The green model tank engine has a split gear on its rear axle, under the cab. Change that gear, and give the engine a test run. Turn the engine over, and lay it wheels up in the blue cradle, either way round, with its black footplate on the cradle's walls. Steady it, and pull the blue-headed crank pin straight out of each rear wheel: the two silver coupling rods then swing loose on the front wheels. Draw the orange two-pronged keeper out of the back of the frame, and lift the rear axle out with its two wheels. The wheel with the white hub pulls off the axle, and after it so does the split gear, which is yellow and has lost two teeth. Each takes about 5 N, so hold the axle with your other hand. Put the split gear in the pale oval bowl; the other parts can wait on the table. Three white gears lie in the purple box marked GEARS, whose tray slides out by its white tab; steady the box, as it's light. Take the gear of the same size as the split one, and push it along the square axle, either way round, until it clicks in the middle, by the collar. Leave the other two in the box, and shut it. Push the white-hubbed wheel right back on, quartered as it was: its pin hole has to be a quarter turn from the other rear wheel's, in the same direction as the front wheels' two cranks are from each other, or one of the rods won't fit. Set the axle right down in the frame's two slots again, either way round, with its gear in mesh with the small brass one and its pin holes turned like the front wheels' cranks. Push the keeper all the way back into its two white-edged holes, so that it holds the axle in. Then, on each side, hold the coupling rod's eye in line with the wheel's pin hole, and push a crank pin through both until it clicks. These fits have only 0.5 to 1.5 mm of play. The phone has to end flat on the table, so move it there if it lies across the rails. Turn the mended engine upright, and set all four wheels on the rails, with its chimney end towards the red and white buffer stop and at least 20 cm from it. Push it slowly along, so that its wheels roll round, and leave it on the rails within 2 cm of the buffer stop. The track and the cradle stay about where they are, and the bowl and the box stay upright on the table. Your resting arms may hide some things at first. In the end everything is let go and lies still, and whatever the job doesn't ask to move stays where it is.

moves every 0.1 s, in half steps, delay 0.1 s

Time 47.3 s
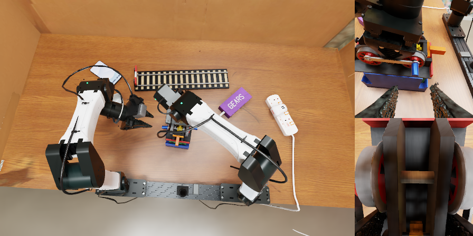C572 R504691311499598521599504487055 L480677302584553486490490401032

R501474492 L529536493486504512500
R500444484 L511528489483500508500
R495444489 L499524490485498506500
R496440500513488512500 L499524490489500505500
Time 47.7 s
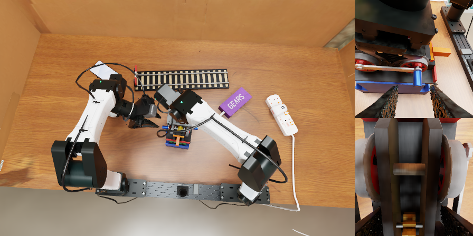C572 R505689309502598517599500487055 L485680302580557482487488402032

R504438500518474518500 L499522490489502505500
R513434495521462523500 L499522492491502505500
R519438490523454525500 L501518494494502503500
R524454489521452523500 L501514494494502501500
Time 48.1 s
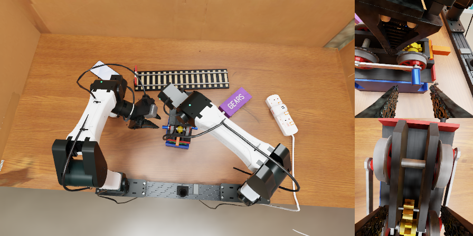C572 R506683308492597524600508499055 L485681302580557481487485402032

R524466487520448521500 L500506498
R522474487520446521500
R520476484522446521500
R518480482522444521500
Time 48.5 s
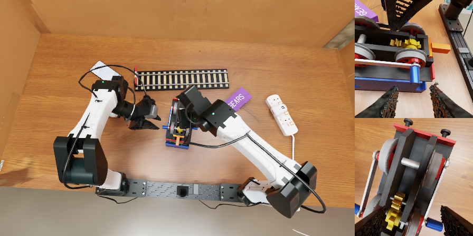C572 R511680307476592530596518522055 L485683301579557479487482402032

R517482480521444523500
R514484482521444523500
R513486479521442523500
R511486479523442525500
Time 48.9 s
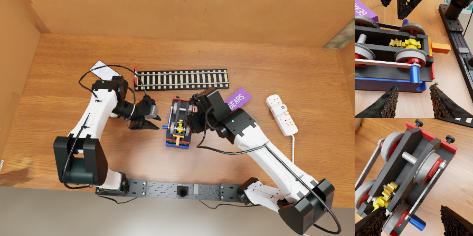C572 R517680306460586531586524546055 L485683301579557479487482402032

R509486477523440525500
R507484477525440527500
R505484476525440527500
R505484476527440527500
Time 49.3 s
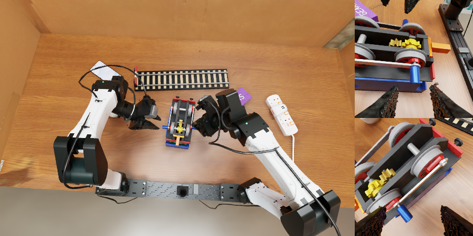C572 R521681305446580527572527564055 L485683301579557479487482402032

R505482476529438530500
R505480476531438530500
R503482476531438530500
R503488474527438529500
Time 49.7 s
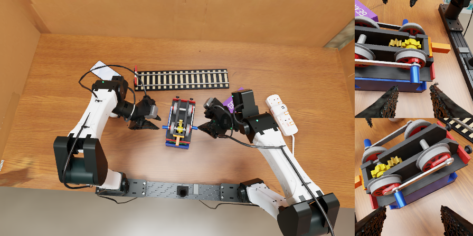C572 R526681303431570518548526584055 L485683301579557479487483402032

R505492476527442529500
R498484486525456525500
R484476496528468521500
R476476499522478517500
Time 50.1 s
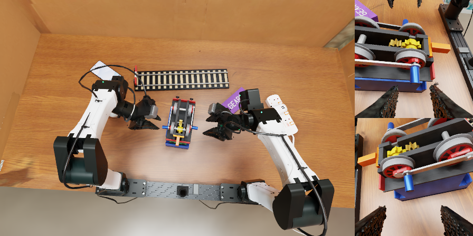C572 R529684299423563504526526593055 L485683301579557479487483402032

R476482501514484514500
R476490499510486513500
R476494499509488511500
R474494495507488511500
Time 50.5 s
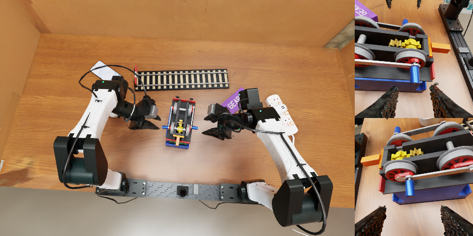C572 R528684300419559503518520596055 L485683301579557479487483402032

R479494491503490508500
R483494490501494508500
R487492492501494508500
R487490490501496508500
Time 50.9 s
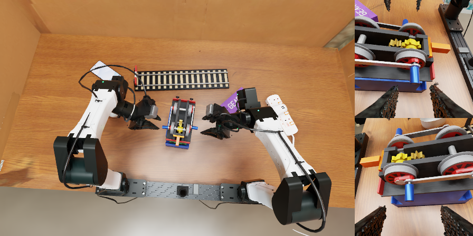C572 R526684300419558502515518597055 L485683301579557479487483402032

R487490492501496506500
R489490493501496506500
R491490495501496506500
R495492495
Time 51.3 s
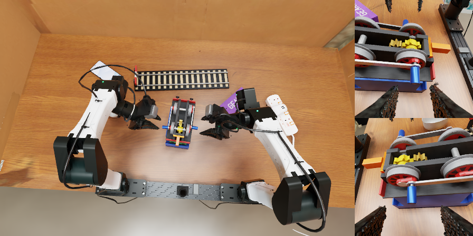C572 R525684300418557501513518597055 L485683301579557479487483402032

R496494498
R498496498
hold
hold
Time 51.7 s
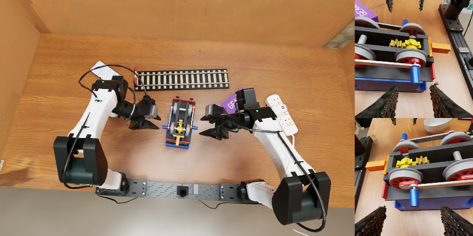C572 R525684299417555500512519597055 L485683301579557479487483402032

hold
R488508501502502498474 L510506497
R478518501502504496474 L519510494500500496500
R482518498497506496488 L517510492
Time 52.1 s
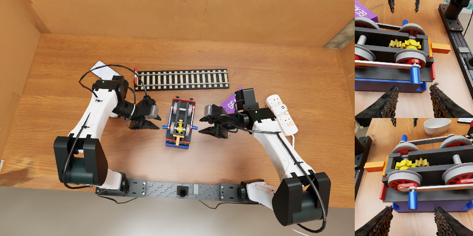C572 R524684300416555501511516598042 L485683301579557479486483402032

R488522499491508495500 L516512486494498497500
R490522503493508493500 L514516484492498499500
R488522503493508493500 L514516482492498499500
R492522503493508493500 L512514481492498499500
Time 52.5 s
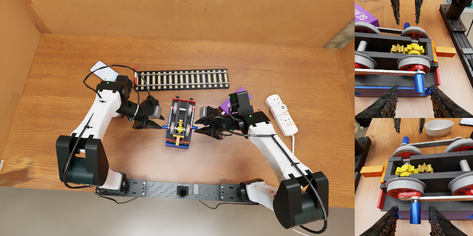C572 R519686299416554501510514598030 L489684302580557479485486402032

R498518504493508493500 L512512483494496499500
R503514504493508493500 L512514483494496499500
R505512505495506493500 L514512482494496501500
R505512507495506493500 L513508479494498501500
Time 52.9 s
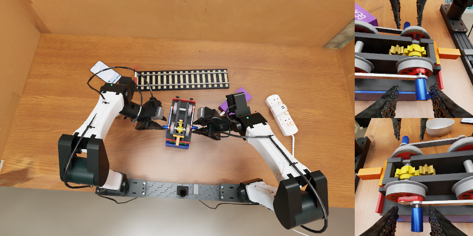C572 R518687299416554501511515598030 L491686302580556479485485402032

R505512507495506493500 L508504481
R505510507497506494500 L502502484
R505510505497504496500 L500502486
R504508502 L500502486
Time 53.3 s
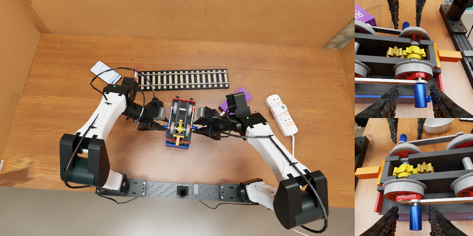C572 R518687299417555502513516598030 L492687301580556478485483403032

R502506502 L500502486
R502504502 L500500486
L499498488
L501498494
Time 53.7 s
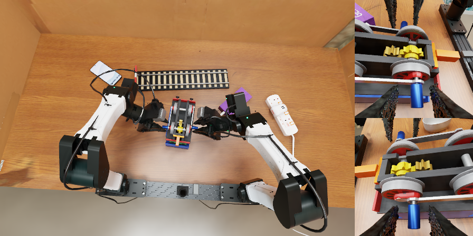C572 R518688299417556502514517598030 L492687300580556478485483403032

hold
hold
hold
hold
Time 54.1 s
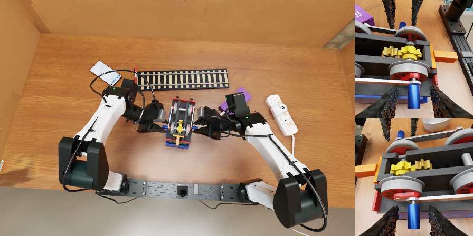C572 R518688299417556502514517598030 L492687299580556478486482403032

R498498500500500500470 L500500500500500500468
R498498500500500500470 L500500500500500500468
R500498500500500500490 L500500500500500500489
R500498500500500500490 L500500500500500500489
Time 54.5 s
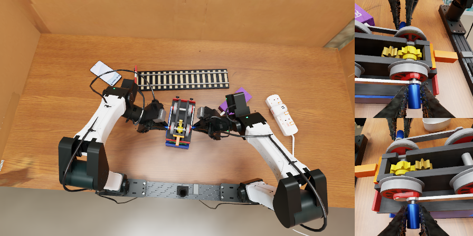C572 R518688299417556502514517598011 L492687299580556478486482403012

R500498500500500500490 L500500500500500500489
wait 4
R510498501 L488500501
R520498502504500500490 L478500501
R518496502 L479500504
R520498502 L475502507
R522498503 L473502509
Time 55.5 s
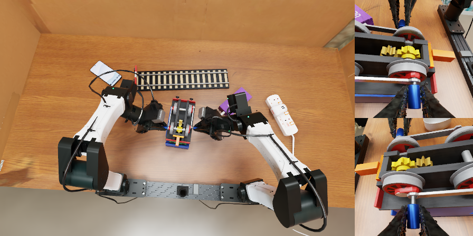C572 R520688299417556501513518597011 L491687299580556478485483403012

R522498503506500499490 L473502511
R520494504508498501490 L472504513
R520494504508498501490 L474502515
R519490506510498503490 L474502515
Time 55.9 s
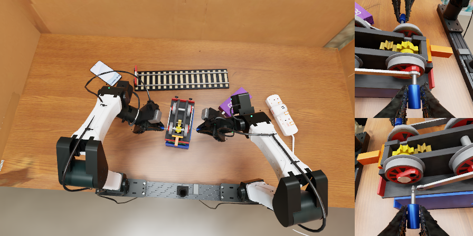C572 R523689298418557500514521597011 L488687298580555478486481403011

R513488508512498503490 L480502518
R507488509512498503490 L484502518506500501490
R501486508509498505490 L486504518506500503490
R501486506507498505490 L488504519
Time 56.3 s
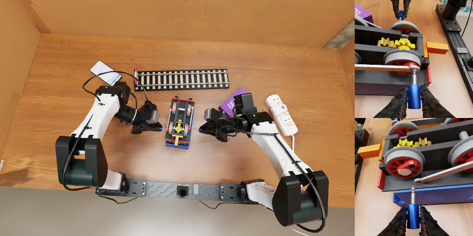C572 R525690298418558501514519597011 L487687298581555478485482403012

R501486506507498505490 L488504517
R501488508507498505490 L488504517
R499488506505498505490 L490504515
R497488506 L493502509
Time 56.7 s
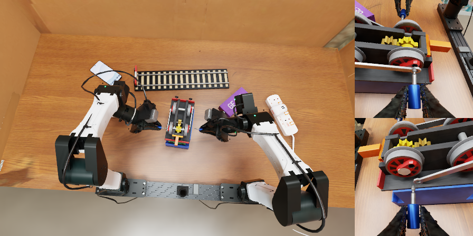C572 R526689298418557501514518597011 L486687299580555479486483402012

R498490504 L496502503
R500494502
hold
hold
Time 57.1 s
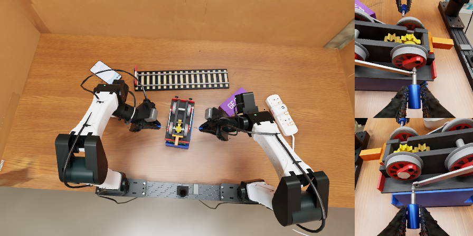C572 R525688299417556501513516598011 L485687300580556479486484402012

hold
hold
R529510497500506498490 L483512508502492500490
R557518495502510498490 L466524518506486501490
R547518494504506498490 L471524511504488500490
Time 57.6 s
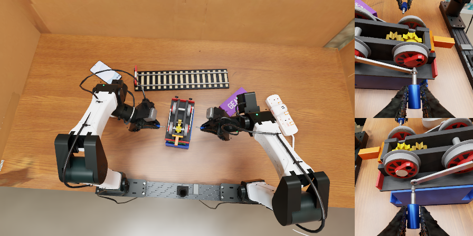C572 R528688299417556504516517597011 L483687302580557482488485402012

R548532488506506497490 L482536502500484502490
R555548482504510497490 L490548501500480502490
R569560482505516495490 L490552501496470503490
R547548481502510496490 L493530493492474501490
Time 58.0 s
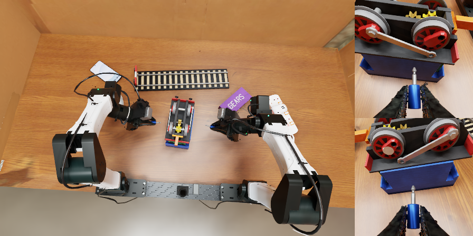C572 R536690301418557511522513597011 L480693306581558491495491400012

R547548481505510495490 L493526493492474501490
R556552485507512495490 L492532499496470502490
R569562482505516495490 L490542501496466502490
R546552483503510494490 L493530491490474499490
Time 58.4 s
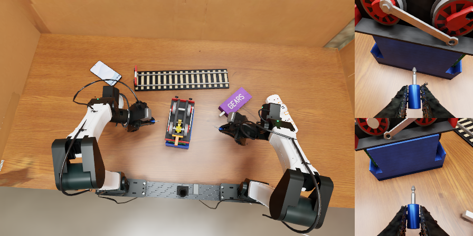C572 R548697300421558523534509594011 L477700310580560506510497401012

R545556481501508494490 L491532491488472499490
R553560480501512494490 L490538499496470500490
R565570480501516494490 L488544499496466502490
R543558477498510496490 L493534491490472499490
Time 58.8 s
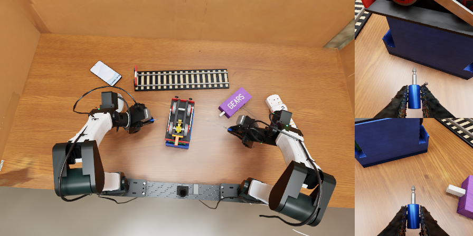C572 R558702301426558533543504590011 L475706313578560519524501403012

R541560477498508496490 L491538491490472499490
R543560479498510496490 L490540497494472499490
R543562477498510496490 L491544495492470501490
R533556476496508498490 L491540491490474501490
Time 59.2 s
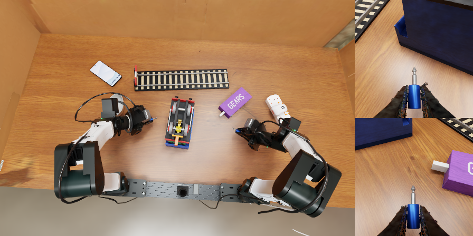C572 R568709301430558541550499586011 L474711316574559532536505407012

R515544476494504499490 L496532485486480498490
R499544476494500499490 L500536482486488498490
R491546477492498499490 L502540482488492499490
R489548474490500501490 L503542478490494499490
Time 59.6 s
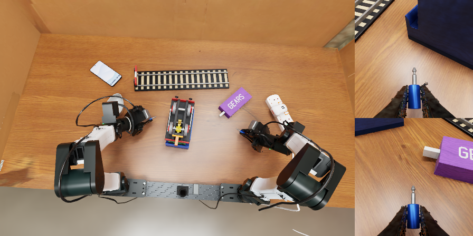C572 R573713302432558545553496585011 L472715317571560538544504410012

R489546473490500503490 L505538476490496499490
R489542473490500503490 L505534478490496499490
R487536474490500503490 L505528478490496499490
R487534474490500503490 L507526477492498499490
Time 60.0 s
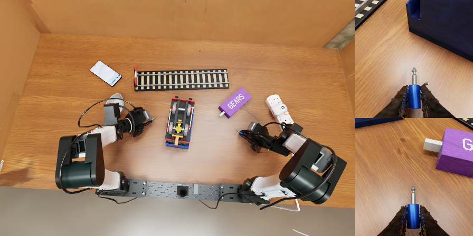C572 R573717301432558545553496585011 L472719317570560538546504411012

R485536474488500503490 L507526479492498497490
R485540474487500505490 L507530477492500497490
R485534474488500503490 L507524477492500497490
R483528474488500503490 L507518477492500497490
